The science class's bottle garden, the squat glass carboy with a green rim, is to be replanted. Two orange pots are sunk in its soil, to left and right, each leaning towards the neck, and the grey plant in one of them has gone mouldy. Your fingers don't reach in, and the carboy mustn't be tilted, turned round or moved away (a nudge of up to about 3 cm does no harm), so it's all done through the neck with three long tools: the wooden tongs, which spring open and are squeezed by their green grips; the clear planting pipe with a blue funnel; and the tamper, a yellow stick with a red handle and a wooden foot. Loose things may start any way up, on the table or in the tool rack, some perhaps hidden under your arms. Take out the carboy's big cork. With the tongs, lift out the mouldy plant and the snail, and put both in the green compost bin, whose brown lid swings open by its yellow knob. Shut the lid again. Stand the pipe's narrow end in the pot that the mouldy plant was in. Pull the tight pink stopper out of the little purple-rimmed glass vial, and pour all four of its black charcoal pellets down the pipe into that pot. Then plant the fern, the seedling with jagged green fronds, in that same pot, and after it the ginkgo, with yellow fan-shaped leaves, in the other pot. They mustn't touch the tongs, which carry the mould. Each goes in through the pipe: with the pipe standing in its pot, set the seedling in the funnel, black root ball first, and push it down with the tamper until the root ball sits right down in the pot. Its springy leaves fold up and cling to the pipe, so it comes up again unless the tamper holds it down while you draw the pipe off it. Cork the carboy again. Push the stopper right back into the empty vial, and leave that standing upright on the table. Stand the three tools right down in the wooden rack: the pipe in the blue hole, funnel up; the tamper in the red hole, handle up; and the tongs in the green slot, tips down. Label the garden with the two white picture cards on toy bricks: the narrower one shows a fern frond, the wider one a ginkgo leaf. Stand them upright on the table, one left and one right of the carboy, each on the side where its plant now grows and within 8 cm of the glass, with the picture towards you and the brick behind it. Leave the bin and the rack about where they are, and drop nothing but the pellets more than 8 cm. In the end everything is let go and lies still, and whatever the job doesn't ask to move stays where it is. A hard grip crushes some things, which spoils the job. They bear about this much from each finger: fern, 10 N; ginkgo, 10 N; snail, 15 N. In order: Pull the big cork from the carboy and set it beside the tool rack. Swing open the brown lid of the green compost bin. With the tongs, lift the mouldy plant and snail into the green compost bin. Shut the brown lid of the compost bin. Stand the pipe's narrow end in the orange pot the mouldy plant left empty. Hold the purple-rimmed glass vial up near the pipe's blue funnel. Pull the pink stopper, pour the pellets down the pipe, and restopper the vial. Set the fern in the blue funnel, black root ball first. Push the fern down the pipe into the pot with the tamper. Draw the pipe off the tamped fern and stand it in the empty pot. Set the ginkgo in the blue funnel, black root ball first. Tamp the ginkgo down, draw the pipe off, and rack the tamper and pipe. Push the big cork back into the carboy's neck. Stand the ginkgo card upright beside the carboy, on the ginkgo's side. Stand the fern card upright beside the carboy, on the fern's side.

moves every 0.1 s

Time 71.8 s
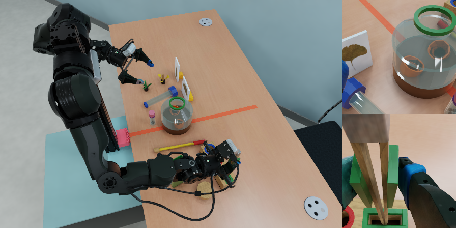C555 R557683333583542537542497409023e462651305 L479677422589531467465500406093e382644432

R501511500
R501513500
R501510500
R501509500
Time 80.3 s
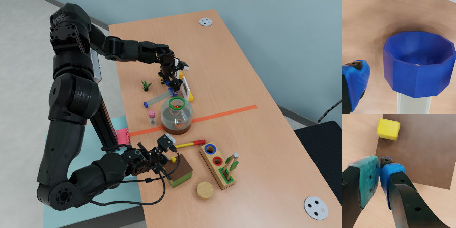C555 R498699339544581539567500426000e440632289 L502722440515598489550483415062e444657438

L501508496
L501508496
L501508496
L501508495
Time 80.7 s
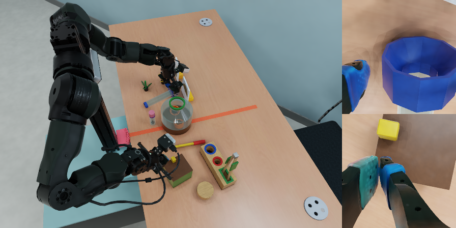C555 R498699339544581539567500426000e440632289 L503725439515598489550483415062e445657437

L501505496
L501502497499501500460
L501500497499501500460
L501500497500501500460
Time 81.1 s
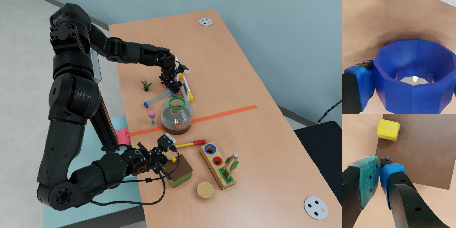C555 R498699339544581539567500426000e440632289 L503726439515598489549483415050e446657436

L501500497500501500460
L501500497499501500460
L501500497
hold
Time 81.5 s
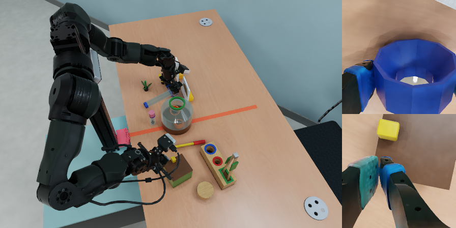C555 R498699339544581539567500426000e440632288 L503726438515598488549482415050e446657436

hold
hold
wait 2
R500496504505496498540 L500485500501500499490
R501492509509493495540 L500470500501501497490
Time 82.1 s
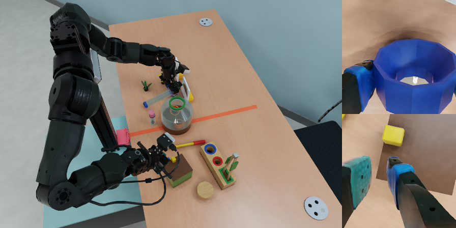C555 R498697341544578545570502428020e439631288 L503722437515598488548482414050e444658437

R501494506509494495540 L502468501501501496490
R500495505509494495540 L502468500502502492490
R500494506509493495537 L501466497502504488490
R501494505508494495523 L500467498502505488490
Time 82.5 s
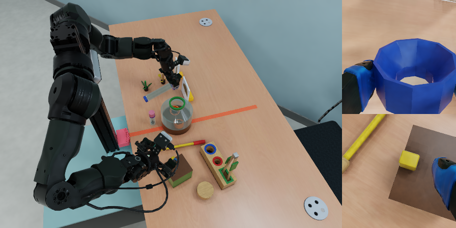C555 R498694344545567560576506436075e439630288 L504709437526596490542479411050e438658441

R501494506509494495508 L501466498502504487490
R501493507510493494500 L501464497503504486490
R501495506509494495500 L501468498503504488490
R500494507510494495500 L502467497502505487490
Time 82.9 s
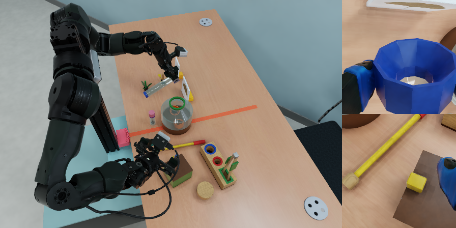C555 R498691347543555572583508445080e439631288 L505696436542590491532476408050e431657444

R500493508511493494500 L501464498502505486490
R500495507509494495500 L501467499503504488490
R501495507509494495500 L502466498503504487490
R501493509511493495500e512505501 L501464496503505486490
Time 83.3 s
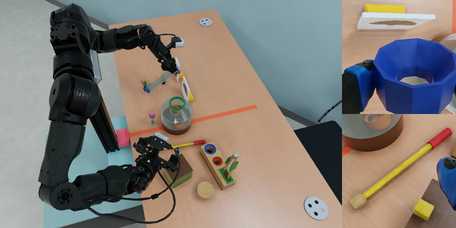C555 R498688350540542582588507453080e440633289 L506685435554583490524474406050e427656446

R501494508510494496500e514502500 L501467498503504487490
R500495507508492495500 L501466497503504487490
R500493509510492494500 L501464497503505486490
R502494508510494495500 L501466497503505487490
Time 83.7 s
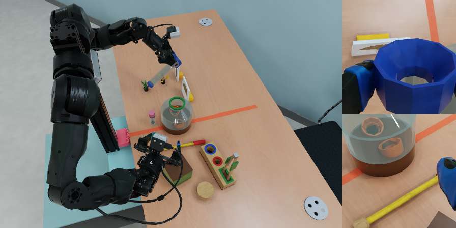C555 R498684354532525591594506465080e444636290 L507670433570571489511474404050e423655448

R501494509510494495500e514507504 L501467497503504487490
R501492509511493494500e518506504 L501464495503505486490
R500495507508493495500 L501469496503504488490
R502494508510493495500 L501471490504504486490
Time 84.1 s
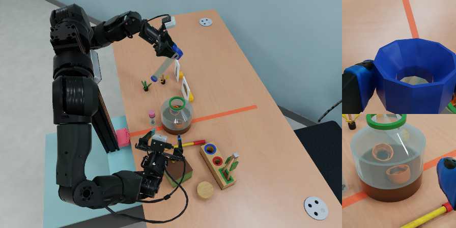C555 R498680357525509597597503475080e449639292 L508658431580558487501477403050e422654449

R501490512514491493500 L502470483506505483490
R502494508509494496500e516507507 L502474473507506482490
R503500503503499499500e515497500 L502481466507506482490
R500503499 L499493473504505490490
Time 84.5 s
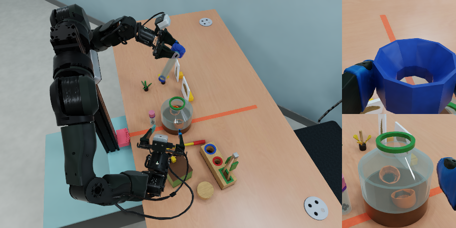C555 R498678360518498598598500482080e453641294 L509649422591540486490487401050e420656446

R499502500 L499498473504504491490
L502498469506502488490
L500500466504504490490
Re509494498 L500501466504504490490
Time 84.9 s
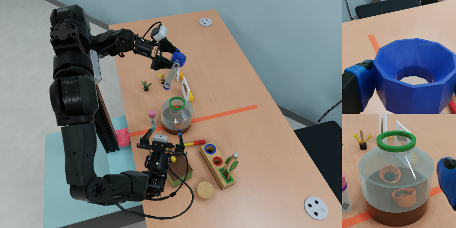C555 R498678360518498598598500482080e454641294 L510649412594529484485495401050e420659442

Re510493498 L501500467506502487490
L500503465504503490490
L500504472504503493490
L501502479503502493490
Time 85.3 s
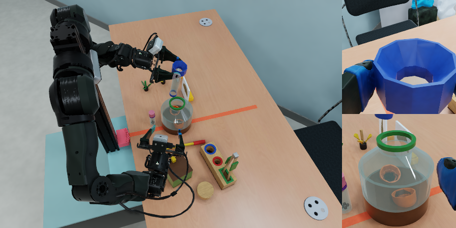C555 R498678360518498598598500482080e456640294 L511648399598514483482507402050e421662436

L501502483503501494490
L500502486502500495490
Re508494498 L500502489501500496490
Re509493498 L500501491501501497490
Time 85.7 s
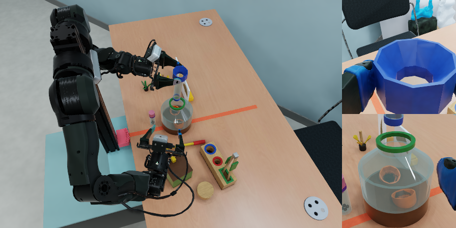C555 R498678360518498598598501482080e457639293 L511649394598508482481511402050e421663433

L500502494501500497490
L499502496e496502494
L499505498
L499507500
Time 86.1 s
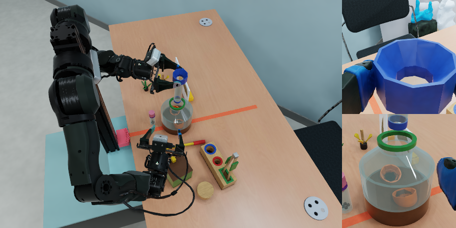C555 R498679360518498598598500482080e458638293 L511651392598506483482512402050e420664432

L499506501
L499504501
hold
hold
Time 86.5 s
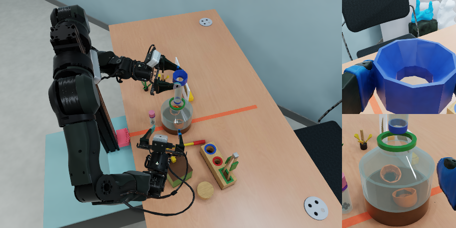C555 R498679360518498598598501482080e458638293 L511652392598506483482512402050e420664432

hold
hold
hold
hold
L500513501501500500490
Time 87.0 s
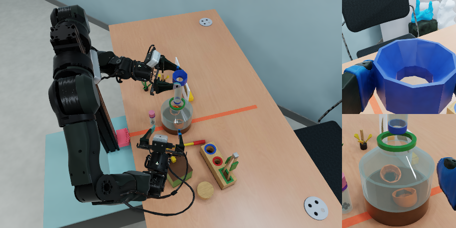C555 R498679360518498598598500482080e458638293 L511652392598505483482512402050e419664432

L501526502502500501490
L502536499507500504490
L502534495511500504490
L503529489514500504490
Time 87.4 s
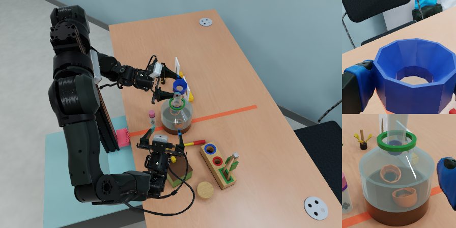C555 R498679360518498598598500482080e458638293 L511665392598512484481522404050e418664432

L504525487514500504490
L504513491508500502490
L502511498504500500490e499502493
L501513502503500500490e496501494
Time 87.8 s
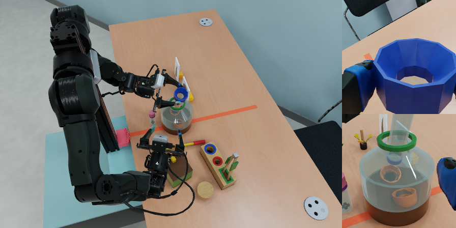C555 R498679360518498598598500482080e458638293 L512671389598516484480532407050e420665429

L500513502
L500511503
L500508504
L500509504
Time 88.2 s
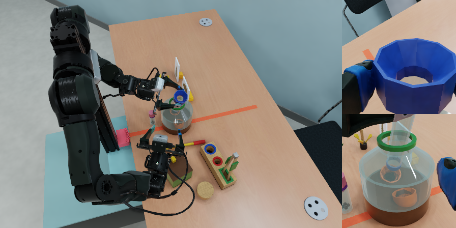C555 R498679360518498598598500482080e458638293 L512675390597516484480533408050e419665429

L500509504
L500508504
L500507505
L499507505
